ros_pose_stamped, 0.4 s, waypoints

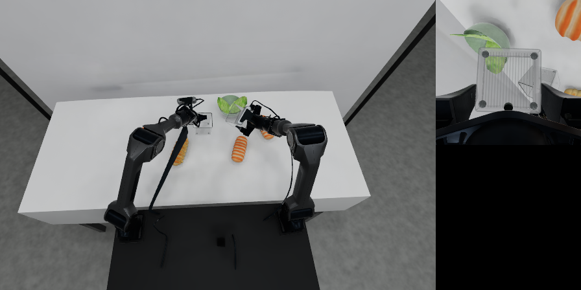R 453 -163 159, 64 49 -59, -77 44 -46, 85. L 508 72 83, 51 -5 -86, -1 100 -7, 2. Camera -190 -13 1071, 48 -3 -87, -5 -100 1
right_pose: {position: {x: 0.4527, y: -0.1634, z: 0.1586}, orientation: {x: -0.528, y: 0.718, z: 0.011, w: 0.454}}
right_gripper: {position: 0.0852}
left_pose: {position: {x: 0.5083, y: 0.0715, z: 0.0826}, orientation: {x: -0.015, y: 0.963, z: -0.032, w: 0.266}}
left_gripper: {position: 0.0024}

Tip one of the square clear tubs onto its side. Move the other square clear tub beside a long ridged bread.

right_pose: {position: {x: 0.4238, y: -0.1903, z: 0.2196}, orientation: {x: -0.370, y: 0.740, z: 0.199, w: 0.525}}
right_gripper: {position: 0.0746}
left_pose: {position: {x: 0.4384, y: -0.0143, z: 0.0910}, orientation: {x: 0.019, y: 0.957, z: -0.062, w: 0.282}}
left_gripper: {position: 0.0000}
